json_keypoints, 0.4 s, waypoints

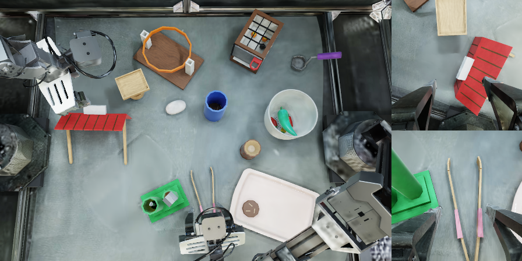R -153 -46 34, 75 13 -64, 14 -99 -4, 57. L 119 238 181, 10 -24 -97, -92 -38 0, 64. Camera -122 -7 845, 21 -2 -98, -1 -100 2
{"right": {"points": [-243.3, -61.7, 111.0, -158.3, -7.7, 35.3, -147.3, -83.8, 32.4]}, "left": {"points": [107.0, 267.1, 297.1, 79.7, 222.2, 181.2, 157.7, 254.4, 181.1]}}

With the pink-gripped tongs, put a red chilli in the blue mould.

{"right": {"points": [-237.1, -65.1, 91.4, -151.2, -12.1, 15.6, -139.6, -89.7, 15.0]}, "left": {"points": [107.0, 266.2, 297.7, 78.9, 221.7, 181.7, 157.7, 254.6, 181.4]}}
